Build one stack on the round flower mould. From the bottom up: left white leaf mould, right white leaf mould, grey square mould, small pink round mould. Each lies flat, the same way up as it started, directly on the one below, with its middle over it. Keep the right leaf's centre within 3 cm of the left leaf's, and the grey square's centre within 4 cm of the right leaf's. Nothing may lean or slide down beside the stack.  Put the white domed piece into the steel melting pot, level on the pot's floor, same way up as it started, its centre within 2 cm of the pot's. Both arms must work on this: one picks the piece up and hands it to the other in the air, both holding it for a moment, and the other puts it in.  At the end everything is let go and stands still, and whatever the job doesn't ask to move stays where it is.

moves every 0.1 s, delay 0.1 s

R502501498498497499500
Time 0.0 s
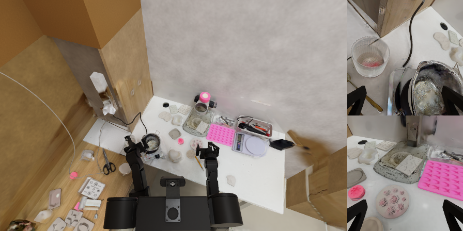C555 R558781387496538592600503503099e572790270 L447778387499561579588463530099e456791284

R504502496496495498500 L501502499
R510503492492490495500 L501502499
R514503489490486493500
R523502487489484489500
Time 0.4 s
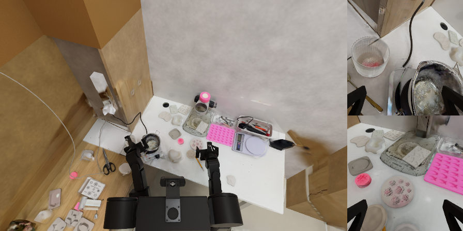C555 R557784384486548587599502515099e579788270 L447778387499561579588463530099e456791284

R523504485486482489500
R524504486486482489500
R524503489486482490500
R524506489485481490500
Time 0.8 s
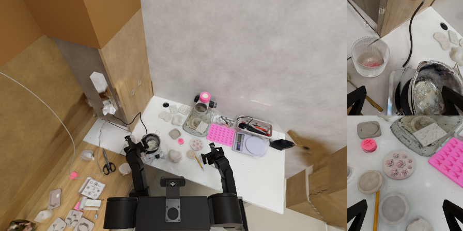C555 R563787376471568568590496543099e600779272 L447778387499561579588463530099e456791284

R524507489485481489500
R523511488485482489500
R520513487485482491500
R517519490487486493500e533465518
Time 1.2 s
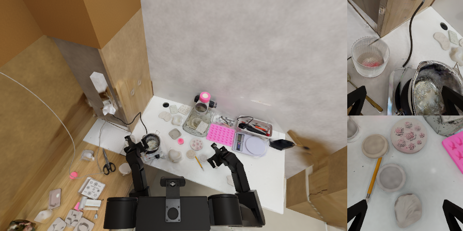C555 R571791368465586538571498570099e617766279 L447778387499561579588463530099e456791284

R516524495491490493500e525471516
R511525496494495495500
R505522501
R501512502
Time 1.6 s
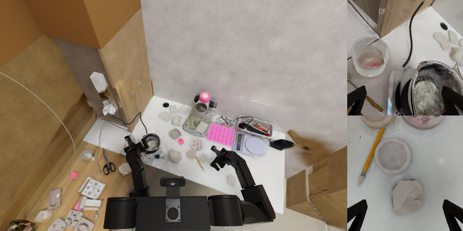C555 R576799366468591528565499576099e624759283 L447778387499561579588463530099e456791284

R498506500e502498502
R496502500e502497502
hold
R501498502
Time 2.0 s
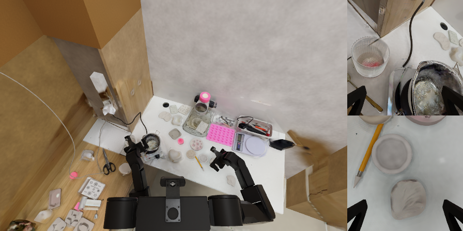C555 R575802366468591527565500576099e624759283 L447778387499561579588463530099e456791284

R501498502
R501498502
R501498502
R501499501
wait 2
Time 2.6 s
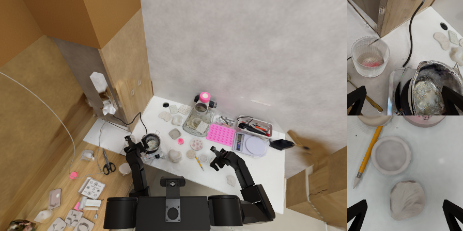C555 R575801367468591528565500576099e624759284 L447778387499561579588463530099e456791284

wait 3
R501503500
R502506500
R503509499
R503510498
R502509497
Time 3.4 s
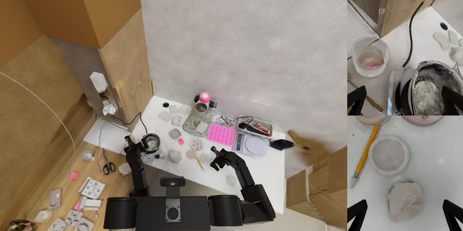C555 R576803367468590528565499576099e624758284 L447778387499561579588463530099e456791284

R501509497
R501510497
R500511497
R500512497
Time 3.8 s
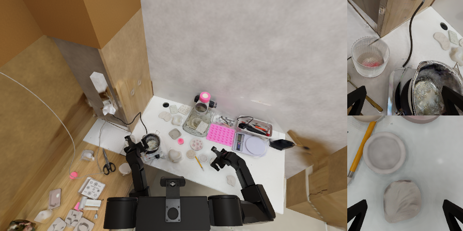C555 R577804368468590529565499576099e624758284 L447778387499561579588463530099e456791284

R499512497
R499512496
R498512496
R497513495
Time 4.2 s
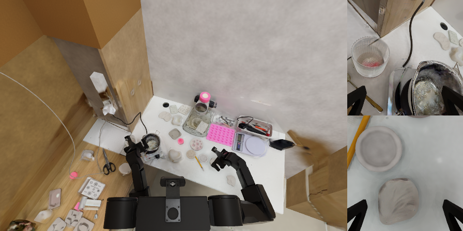C555 R578807368469590529565498576099e624758284 L447778387499561579588463530099e456791284

R496514495
R495513495
R493513494
R493513494
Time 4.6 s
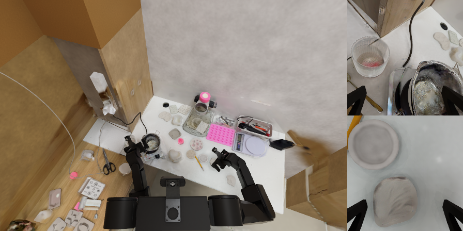C555 R579809369470591530565497576099e624759284 L447778387499561579588463530099e456791284

R493513494
R493514494
R493514494
R493514494
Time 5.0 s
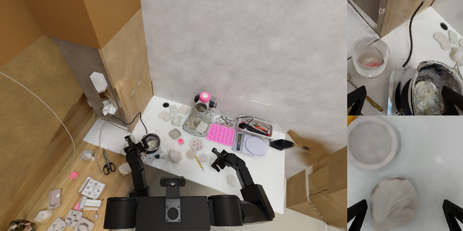C555 R579811369469590530565497576099e623759284 L447778387499561579588463530099e456791284

R493514494
R493514494
R500500500500500500500
R500500500
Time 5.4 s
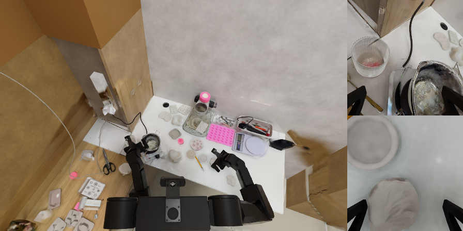C555 R579812369469590530564496576099e623760284 L447778387499561579588463530099e456791284

hold
R498503498
R498503498500500501460
R498503498500500501460
R499502499500500500462
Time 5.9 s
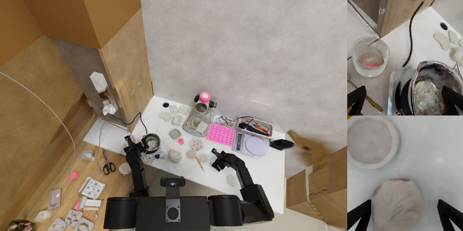C555 R579812369469590530564497577065e623760284 L447778387499561579588463530099e456791284

R499501499500500500483
R498501500500500500487
R498501500500500501487
R497501500500500501487
R498493499
R498485499
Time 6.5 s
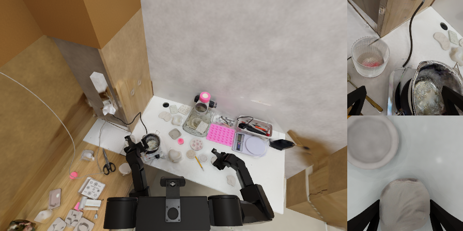C555 R579812369470591529565497576061e623760284 L447778387499561579588463530099e456791284

R498478500
R500472502
R502479503
R506488503502499498490
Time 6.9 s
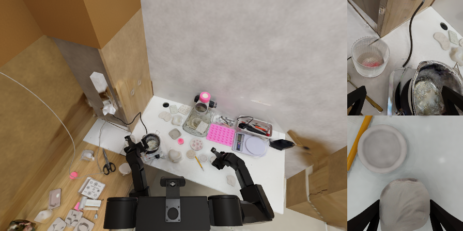C555 R577807368468590528564499577061e623759284 L447778387499561579588463530099e456791284

R506494502
R505494501
R505495501
R505494501
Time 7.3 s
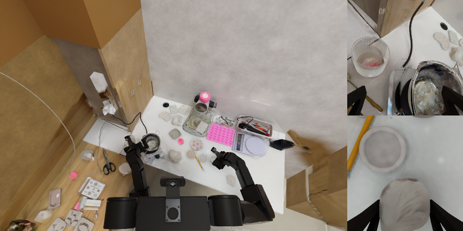C555 R577807368468591528564499577061e624759284 L447778387499561579588463530099e456791284

R504495501
R501497502
R500498502
R501498502
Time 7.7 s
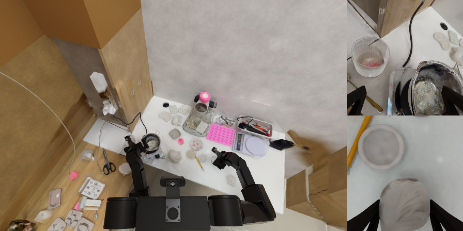C555 R578806368469591528564498577061e624758284 L447778387499561579588463530099e456791284

R500498502
R501498501
R500499501
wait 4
R495500506
R490500511
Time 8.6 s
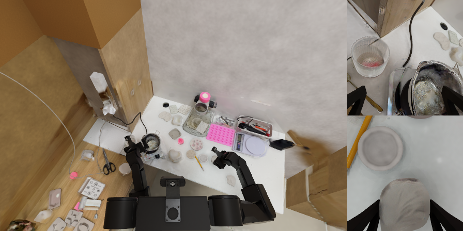C555 R578805368469591529564497577061e624758285 L447778387499561579588463530099e456791284

R476498525
R463502533
R450503541500499503490
R450503545
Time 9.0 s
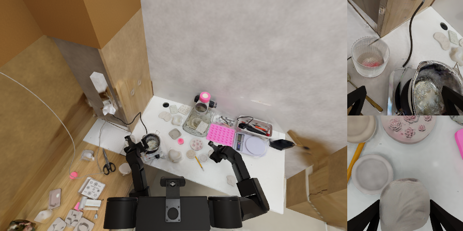C555 R571802379470590531565495576061e619761295 L447778387499561579588463530099e456791284

R452503545
R452502545e466502553
R460510535e472498542
R470518526
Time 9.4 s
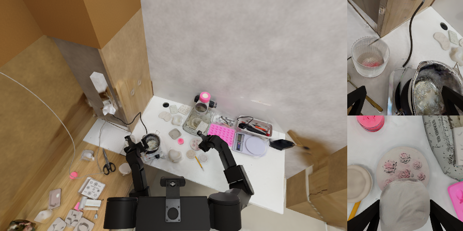C555 R552800400469589532564495576061e605764314 L447778387499561579588463530099e456791284

R483526510497500500490
R490527501497500500490
R495522497
R494518495
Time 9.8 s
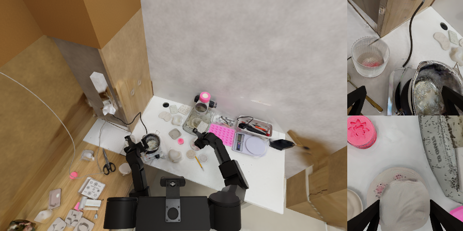C555 R550806404470590532566495575061e601764320 L447778387499561579588463530099e456791284

R491513495
R491510495
R491509495
R491509495
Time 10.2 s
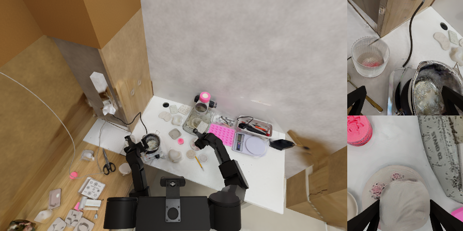C555 R550807404470590532566495575061e601764320 L447778387499561579588463530099e456791284

R491509495
R491509495
R493506496
R497503498
R500502498
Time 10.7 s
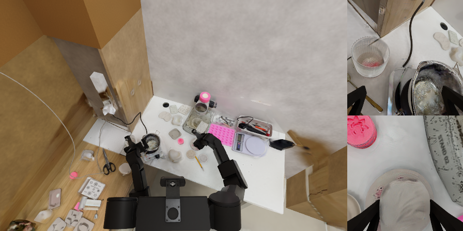C555 R548808403469590531565496576061e600765320 L447778387499561579588463530099e456791284

R500502499
R500502499
R500502499
R499501499
R499501499
R499501499
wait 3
R500500500500500500534
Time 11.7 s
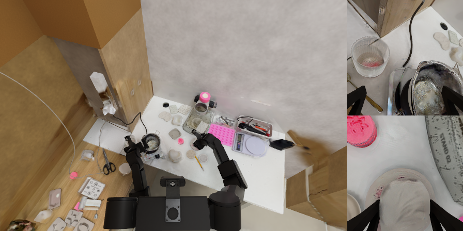C555 R548809403469590530565496576061e600765320 L447778387499561579588463530099e456791284

R500500500500500500534
R500500500500500500525
R500500500500500500506
hold
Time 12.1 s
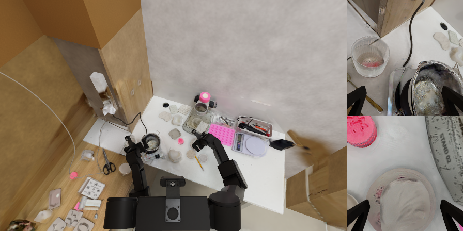C555 R548809403469590530565496576093e600765320 L447778387499561579588463530099e456791284

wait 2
R500494500
R500488500
R499476501
R500466502
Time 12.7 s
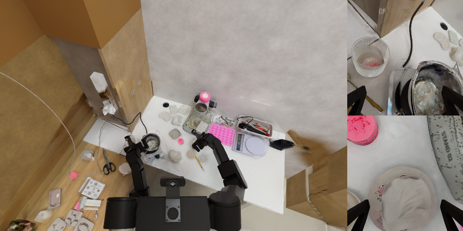C555 R548808402471591528564497577093e600765320 L447778387499561579588463530099e456791284

R512467491
R525470479503502501500
R545484462502503500500
R552497450501503499500e552483447
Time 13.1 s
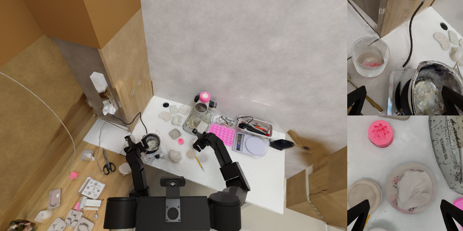C555 R552798393468590529564498576093e608763312 L447778387499561579588463530099e456791284

R553500446500504499500e552476444
R552495447501502497500
R545496447501502499500
R546495448
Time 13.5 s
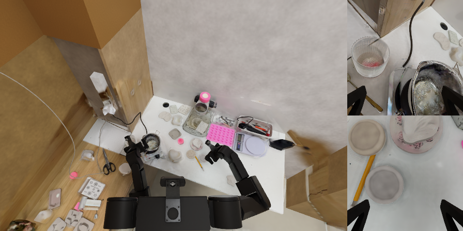C555 R571801372468590529568500574093e625755290 L447778387499561579588463530099e456791284

R549495448500502498500
R549495448500503498500
R547495450500502498505
R546497448499502498505
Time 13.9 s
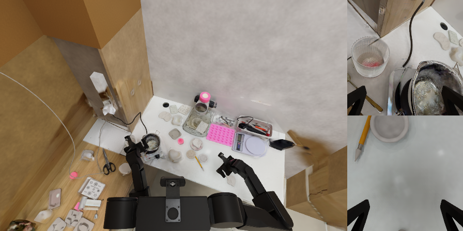C555 R589802350469590530571501571095e635741269 L447778387499561579588463530099e456791284

R537505463
R527514474
R514516493
R510519498
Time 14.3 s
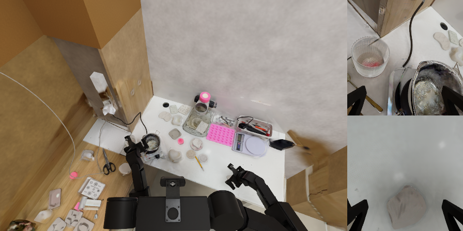C555 R600806338471591530571499571097e639731259 L447778387499561579588463530099e456791284

R503512502
R500503504
R502496508
R502495508
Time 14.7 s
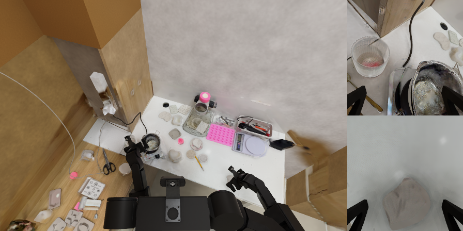C555 R600810337471591529572501570097e638733258 L447778387499561579588463530099e456791284

R502496507
R502496507
R502497505
R502498502
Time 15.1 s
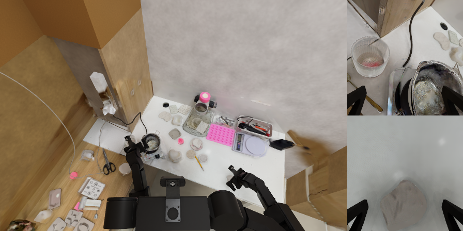C555 R600810338471591530572500569097e638733258 L447778387499561579588463530099e456791284

R501498501
R501499501
hold
R501502499
R501504496
R501507496
R500509496
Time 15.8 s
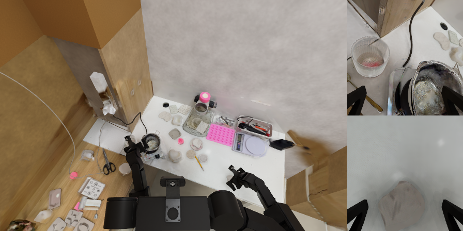C555 R601810339471590532572499570097e638733258 L447778387499561579588463530099e456791284

R500509497
R497510496
R497508498
R498508499
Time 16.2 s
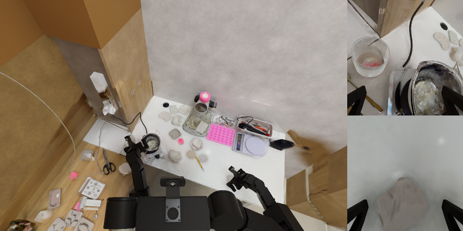C555 R601813338471591531572499570097e638734258 L447778387499561579588463530099e456791284

R498506499500501501460
R498506498499501501460
R501505499500502500466
R501505498499502500486
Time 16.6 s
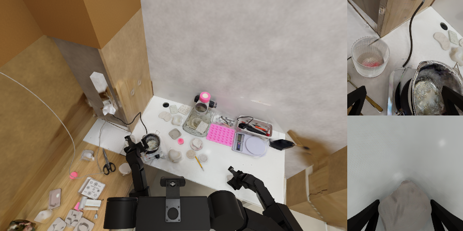C555 R600813338470590531571499571065e638735258 L447778387499561579588463530099e456791284

R501505498499502500486
R501505498500502500486
R501499498
R501494498
R498483498
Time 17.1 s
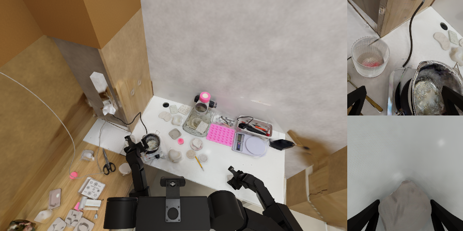C555 R601812338471590531572499569065e638734258 L447778387499561579588463530099e456791284

R498475496
R499476497
R500479499
R498488498
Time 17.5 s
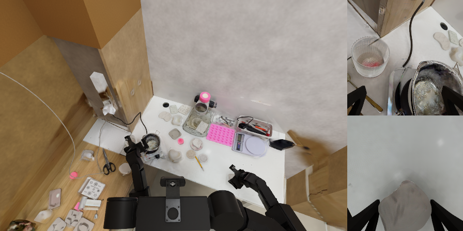C555 R601805338471590532573500569065e639731257 L447778387499561579588463530099e456791284

R498496496
R499499496
R499499496
R499499497
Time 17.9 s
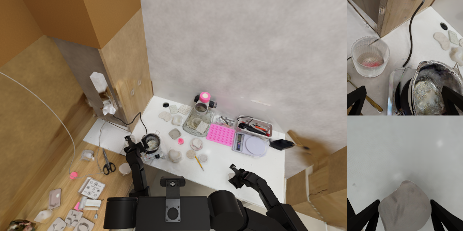C555 R601804338470590532572499569065e639729257 L447778387499561579588463530099e456791284

R499499498
R500499498
hold
hold
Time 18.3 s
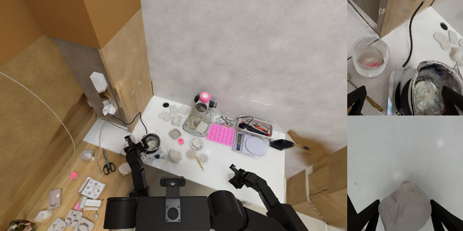C555 R601803337471590531572499569065e640729257 L447778387499561579588463530099e456791284

hold
hold
R495499507
R489499513
R477497530
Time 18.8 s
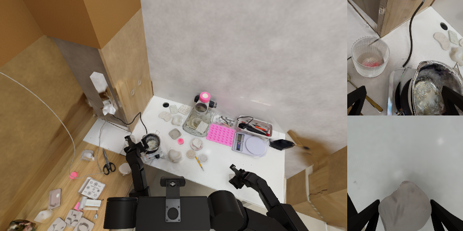C555 R600803339472591530573499569065e639731259 L447778387499561579588463530099e456791284

R467496539
R458496549502499503490
R453499550501499504490
R452498555502500504490
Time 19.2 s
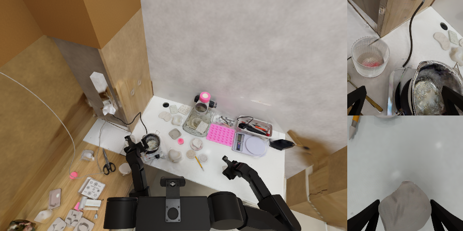C555 R587801355473591530571498570065e635742273 L447778387499561579588463530099e456791284

R455499554
R455499554
R455499554
R456499555
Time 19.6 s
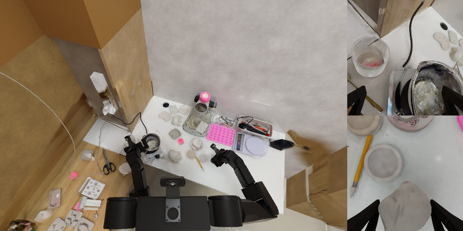C555 R571800375471591531572499569065e623756292 L447778387499561579588463530099e456791284

R455499555
R455499554
R455499553
R462506544e469498547
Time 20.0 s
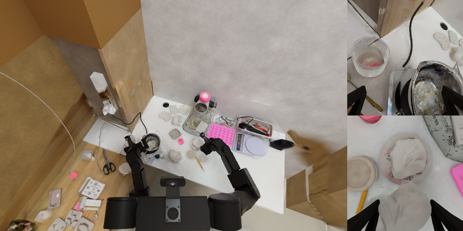C555 R557799392471590532572499569065e612762309 L447778387499561579588463530099e456791284

R470512535e475495538
R486519517
R493520507
R493516502
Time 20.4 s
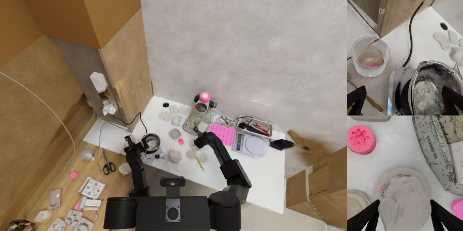C555 R549804403471590532573500569065e604761320 L447778387499561579588463530099e456791284

R493512501
R491507501
R491503501
R491502501
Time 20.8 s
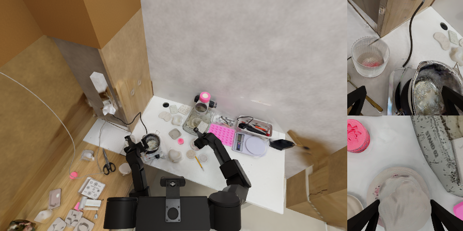C555 R550806403471590532573500568065e603762320 L447778387499561579588463530099e456791284

R491502501
R491501501
R491501501
R492501501
R496501500
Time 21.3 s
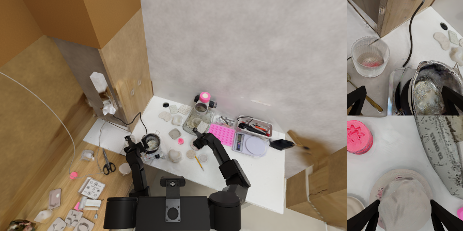C555 R547807403470590531572500569065e603762321 L447778387499561579588463530099e456791284

R500501500
hold
hold
R500500500500500500534
R500500500500500500534
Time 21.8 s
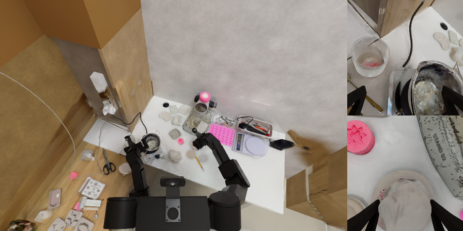C555 R547807403470590531572500569072e602762321 L447778387499561579588463530099e456791284

R500500500500500500526
R500500500500500500506
hold
hold
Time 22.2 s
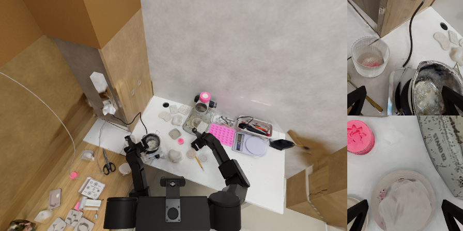C555 R547807403470590531572500569097e602762321 L447778387499561579588463530099e456791284

hold
R500495500
R500489500
R500480501
R499471503
R491466510503501500500
R482464516503502501500
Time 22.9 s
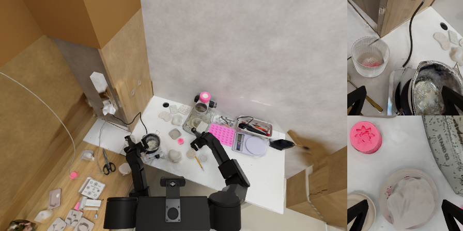C555 R547802402473592529572500569097e600762323 L447778387499561579588463530099e456791284

R463477525503502502500
R445491531503502502500e462496535
R440502532500503502500e455494538
R446507529499503500500
